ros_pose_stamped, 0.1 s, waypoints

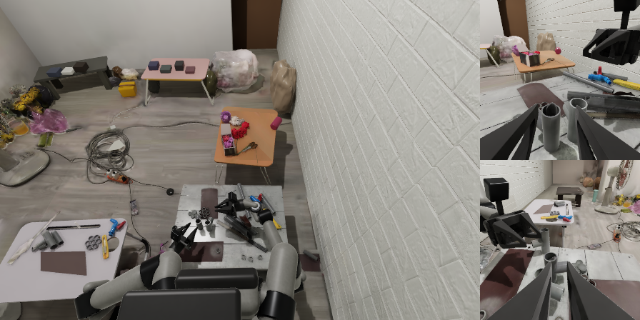R 412 60 159, -8 99 -11, 100 9 3, 16. L 340 179 118, 84 -54 0, -54 -84 -1, 40. Camera -119 -55 1183, 63 0 -77, -2 -100 -1
right_pose: {position: {x: 0.4121, y: 0.0601, z: 0.1590}, orientation: {x: -0.496, y: -0.556, z: -0.459, w: 0.485}}
right_gripper: {position: 0.0165}
left_pose: {position: {x: 0.3399, y: 0.1794, z: 0.1185}, orientation: {x: 0.678, y: -0.204, z: 0.679, w: 0.197}}
left_gripper: {position: 0.0400}

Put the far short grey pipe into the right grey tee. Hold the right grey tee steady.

finished: true
